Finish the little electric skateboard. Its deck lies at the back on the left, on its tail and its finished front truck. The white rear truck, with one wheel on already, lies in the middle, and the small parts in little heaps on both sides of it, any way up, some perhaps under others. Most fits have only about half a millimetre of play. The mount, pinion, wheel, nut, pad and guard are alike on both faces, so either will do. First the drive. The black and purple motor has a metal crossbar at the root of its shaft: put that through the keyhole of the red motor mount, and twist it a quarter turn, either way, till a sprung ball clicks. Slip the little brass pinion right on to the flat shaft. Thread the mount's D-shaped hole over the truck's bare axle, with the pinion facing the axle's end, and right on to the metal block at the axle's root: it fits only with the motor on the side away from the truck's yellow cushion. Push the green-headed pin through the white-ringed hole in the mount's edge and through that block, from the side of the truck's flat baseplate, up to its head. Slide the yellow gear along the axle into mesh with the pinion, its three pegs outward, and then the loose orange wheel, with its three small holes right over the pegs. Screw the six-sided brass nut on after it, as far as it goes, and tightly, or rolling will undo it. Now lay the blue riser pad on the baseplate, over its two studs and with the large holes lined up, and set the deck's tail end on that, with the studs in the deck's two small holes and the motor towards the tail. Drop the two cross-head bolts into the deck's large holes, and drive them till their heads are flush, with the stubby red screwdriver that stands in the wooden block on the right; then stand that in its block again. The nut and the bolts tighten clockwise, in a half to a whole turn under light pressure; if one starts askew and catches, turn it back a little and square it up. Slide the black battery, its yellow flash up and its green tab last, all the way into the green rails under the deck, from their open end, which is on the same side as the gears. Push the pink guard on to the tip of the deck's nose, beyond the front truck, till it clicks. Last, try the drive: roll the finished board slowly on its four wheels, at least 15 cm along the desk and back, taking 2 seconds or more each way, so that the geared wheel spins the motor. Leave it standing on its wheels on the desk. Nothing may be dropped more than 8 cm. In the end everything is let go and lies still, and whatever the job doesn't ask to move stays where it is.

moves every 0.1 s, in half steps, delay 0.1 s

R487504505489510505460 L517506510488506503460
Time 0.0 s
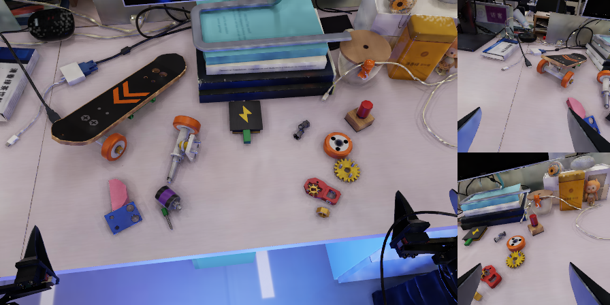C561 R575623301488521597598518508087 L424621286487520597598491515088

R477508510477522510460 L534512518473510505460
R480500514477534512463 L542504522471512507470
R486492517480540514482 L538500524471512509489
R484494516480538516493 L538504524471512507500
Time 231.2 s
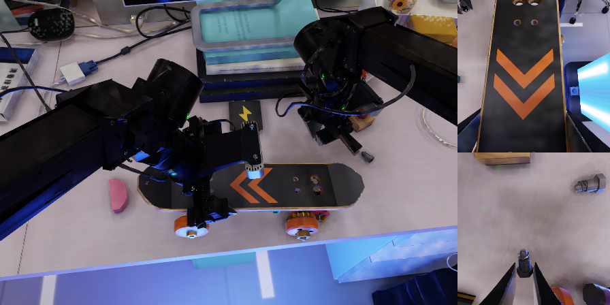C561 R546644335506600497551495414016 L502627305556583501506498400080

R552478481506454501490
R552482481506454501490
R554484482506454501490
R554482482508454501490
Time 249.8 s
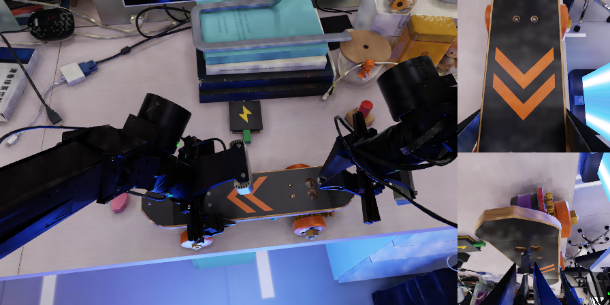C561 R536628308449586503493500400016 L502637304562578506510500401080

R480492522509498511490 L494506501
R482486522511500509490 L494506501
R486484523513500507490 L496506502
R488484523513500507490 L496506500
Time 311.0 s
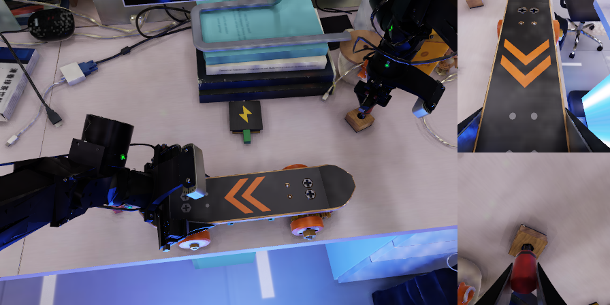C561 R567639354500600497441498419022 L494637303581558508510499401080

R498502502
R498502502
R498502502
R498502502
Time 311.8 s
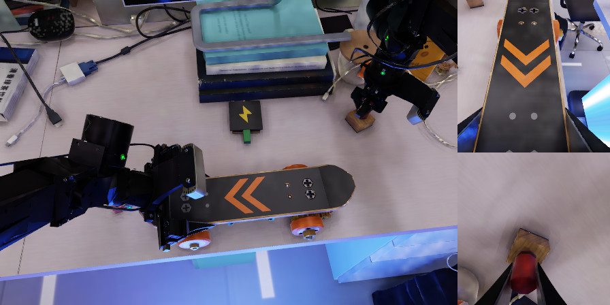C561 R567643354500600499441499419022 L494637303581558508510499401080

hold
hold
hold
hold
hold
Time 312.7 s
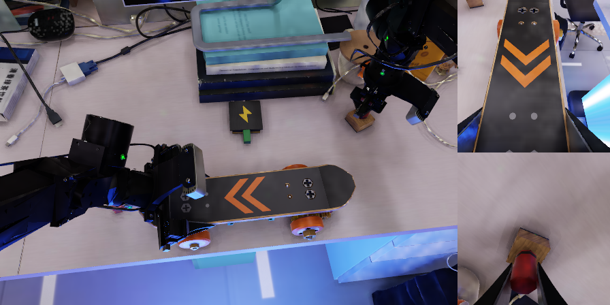C561 R567644355500600500441500420033 L494637303581558508510499401080

R503496494
R502494496
R502492496
R502492498
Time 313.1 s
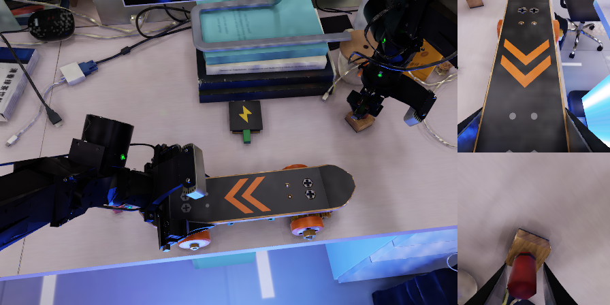C561 R567644354500600499441499420034 L494637303581558508510499401080

R502458500
R500422502
R494418495504500502500
R489436487506500503500
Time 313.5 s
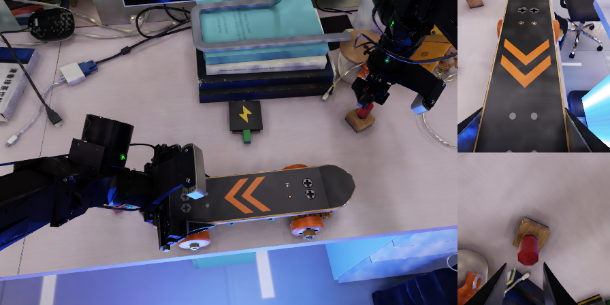C561 R567632355499600502440501420034 L494637303581558508510499401080

R464472482510492499500
R435494483514484497500
R439508492513484495500
R444514494515484495500
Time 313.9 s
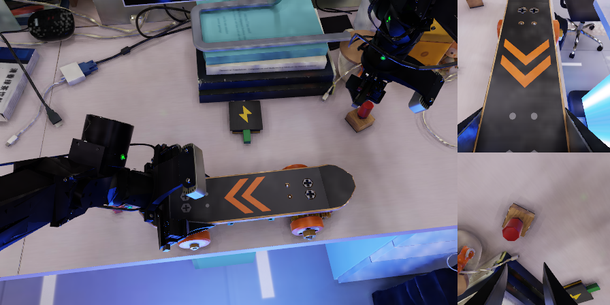C561 R557629351499600507447506415034 L494637303581558508510499401080

R447514490517482494500
R441514490519480494500
R433514489519478496500
R435516489519480494500
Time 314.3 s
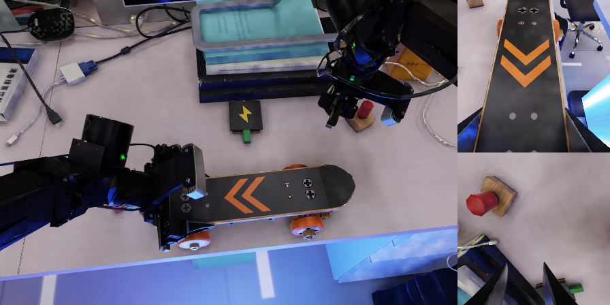C561 R546632347501599516458515411034 L494637303581558508510499401080

R439514492519480494500
R464506498511450487494
R491500507506422479494
R505498509503404472500
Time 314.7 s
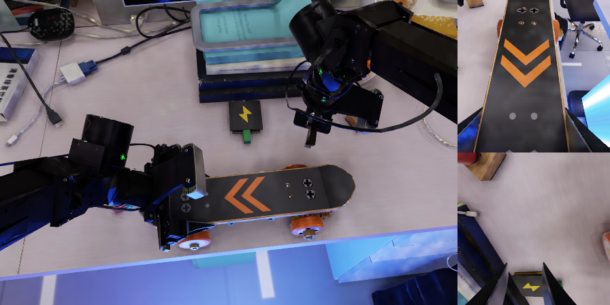C561 R538634345501597522486522404030 L494637303581558508510499401080

R503500506503398472500
R501500506501396472500
R501500506501396472500
R502500504501396472500
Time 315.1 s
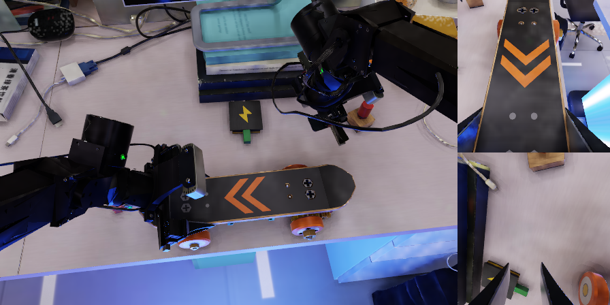C561 R538634345502597524549520415029 L494637303581558508510499401080

R502500504501396470500
R502500504501396470500
R502500504499396470500
R472504497506424479500
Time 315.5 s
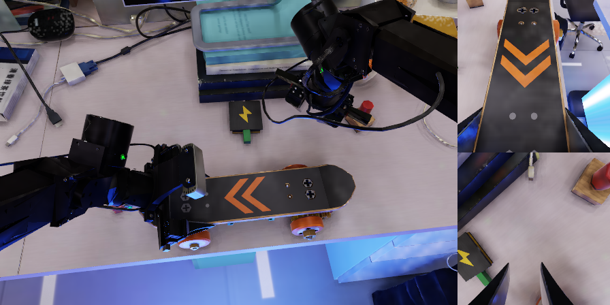C561 R539634344502597524592507461029 L494637303581558508510499401080

R443510488512452485500
R423512482515468492500
R425504486519476494500
R435502491521480496500
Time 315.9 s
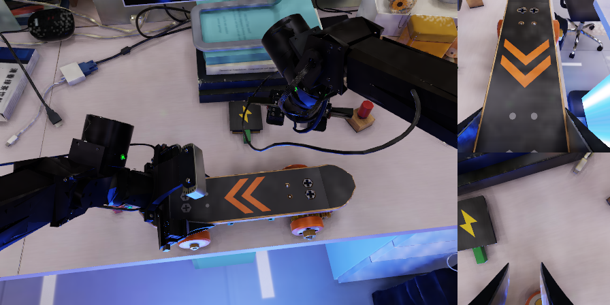C561 R527636340502595531599502486029 L494637303581558508510499401080

R440502494519482496500
R454502497514486497500
R464506502512490497500
R472512503510492497500
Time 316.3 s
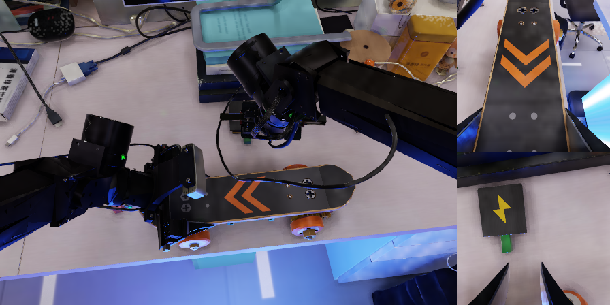C561 R518637338500592538600502496029 L494637303581558508510499401080

R473514505508492497500
R477514504506492497500
R483512504506494497500
R483510504506494497500
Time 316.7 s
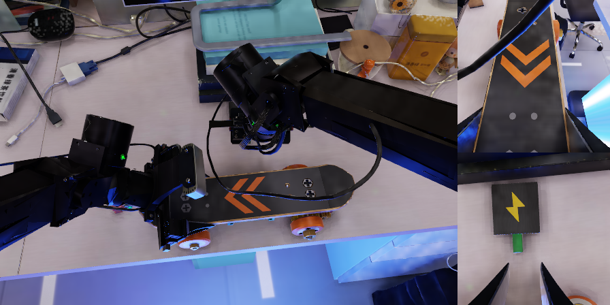C561 R514638337499591541600501500029 L494637303581558508510499401080

R483512504504494496500
R483512504504496498500
R483508504506496499500
R489504507506498499500
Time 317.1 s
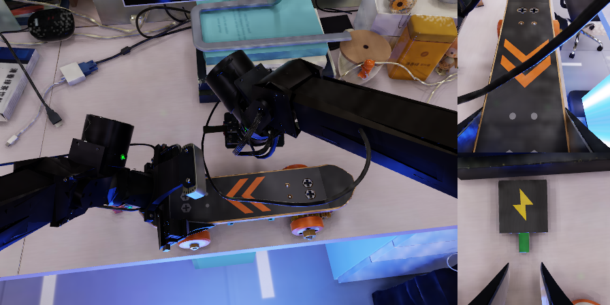C561 R511640337499590543600500503029 L494637303581558508510499401080

R493504505
R499506506
R499504506
R497504506
R497504506
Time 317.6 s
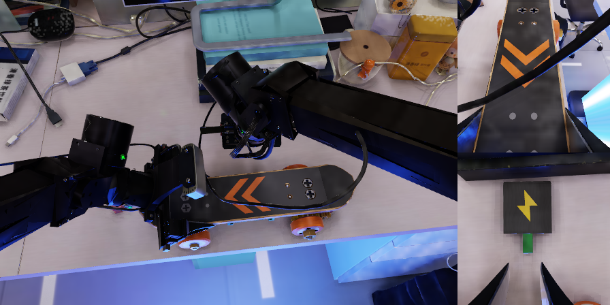C561 R511640337499590543600499503029 L494637303581558508510499401080

R498502504
hold
hold
hold
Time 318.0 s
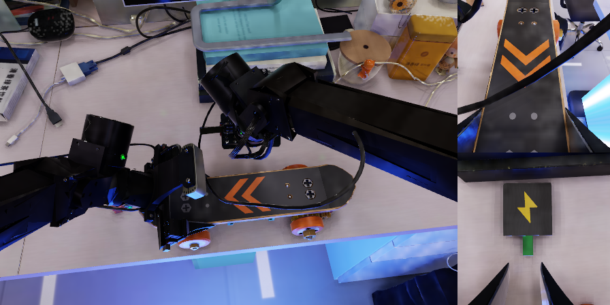C561 R511640338500590544600499503029 L494637303581558508510499401080

hold
R501518508
R501532514
R503536514498500500500
R505520509
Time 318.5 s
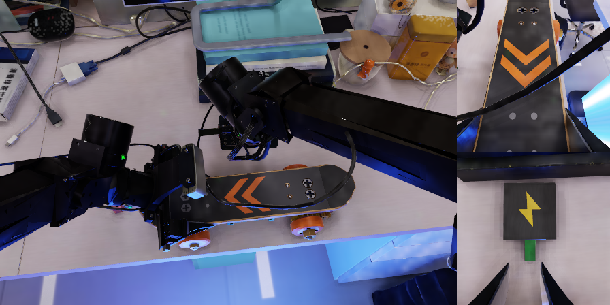C561 R510645339500590544600498504029 L494637303581558508510499401080

R503516506
R499516508
R499520506
R501518506
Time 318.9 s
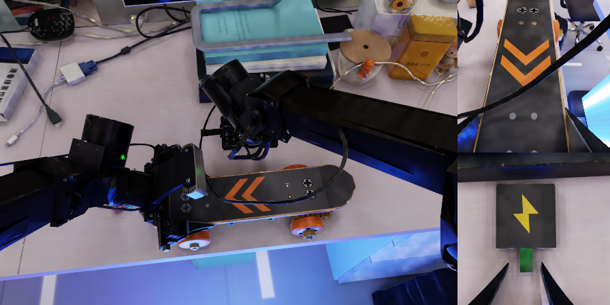C561 R511648341500590544600498503029 L494637303581558508510499401080

R499514506
R500516504
R500518502
R500514500
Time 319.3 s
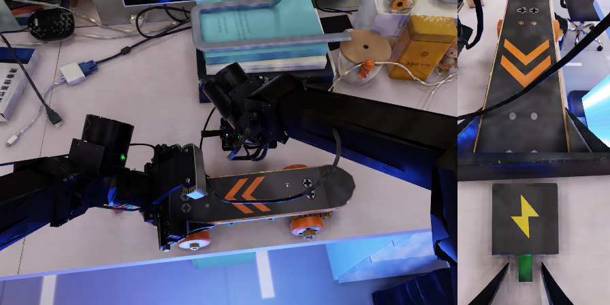C561 R511650342500589545600498503029 L494637303581558508510499401080

R500508498
hold
R500504498496500502471
R500502498498500500471
